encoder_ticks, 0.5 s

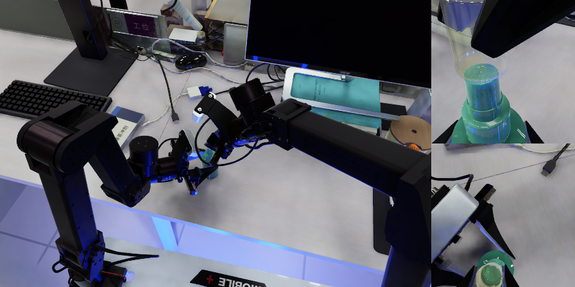R joints 47 107 88 -28 -16 -21, 313 100 143, 21 65 -73, 96 -29 1, 20. L joints -15 102 19 70 40 12, 314 103 58, 53 -82 -22, -84 -55 1, 47. Camera -121 0 725, 59 12 -80, 20 -98 0
2581,3270,3044,1730,1870,1814,20,1876,3212,2259,2841,2504,2189,47

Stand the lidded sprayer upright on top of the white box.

2578,3266,3009,1768,1867,1811,0,1876,3212,2259,2840,2505,2189,1
